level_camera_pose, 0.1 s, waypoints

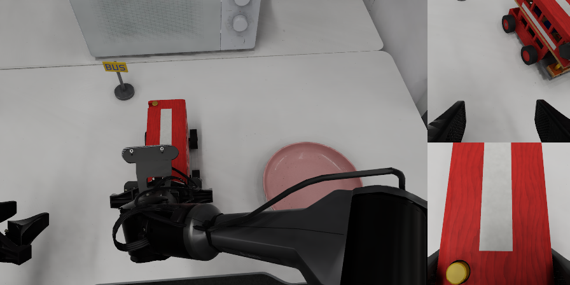R -86 583 269, -3 81 59, 100 0 6, 76. L -292 517 194, 36 66 65, 92 -15 -36, 59. Camera 693, 0 85 53, 100 0 0
R479646317497581559600500506076 L427629298536566565592485464059

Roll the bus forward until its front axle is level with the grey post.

R479646327497581559600500506070 L427629298536567565592485464060
